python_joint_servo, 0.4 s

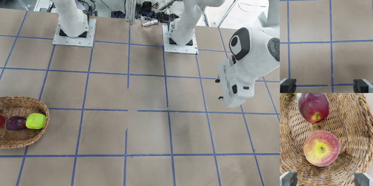R joints -28 46 2 -84 5 127 -56, 642 -672 120, -1 11 -99, 95 -31 -4, 76. L joints -12 3 16 -129 -1 132 -39, 523 407 267, -1 0 -100, 100 -3 -1, 77. Camera 809 -25 847, -40 11 -91, 0 99 12
right.servo_j([-0.488, 0.810, 0.038, -1.466, 0.084, 2.217, -0.982])
right.gripper.move(0.076)
left.servo_j([-0.215, 0.045, 0.279, -2.258, -0.013, 2.299, -0.681])
left.gripper.move(0.077)

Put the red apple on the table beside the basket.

right.servo_j([-0.461, 0.763, 0.040, -1.562, -0.041, 2.325, -1.164])
right.gripper.move(0.078)
left.gripper.move(0.078)
